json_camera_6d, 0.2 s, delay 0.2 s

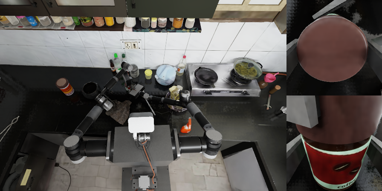R -156 -90 1567, -75 -38 54, 62 -69 38, 51. L -160 -116 1529, 2 50 87, 40 79 -46, 53. Camera 1358, -2 -50 -87
{"right": {"position": [-0.156, -0.090, 1.567], "rotation": [-0.230, -0.620, -0.750, 0.618, -0.688, 0.379], "gripper": 0.051}, "left": {"position": [-0.160, -0.116, 1.529], "rotation": [0.915, -0.359, 0.185, 0.404, 0.789, -0.463], "gripper": 0.053}}

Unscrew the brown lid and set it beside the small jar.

{"right": {"position": [-0.157, -0.088, 1.566], "rotation": [-0.234, -0.614, -0.754, 0.616, -0.693, 0.374], "gripper": 0.011}, "left": {"position": [-0.160, -0.116, 1.528], "rotation": [0.405, -0.797, 0.449, 0.914, 0.342, -0.218], "gripper": 0.012}}
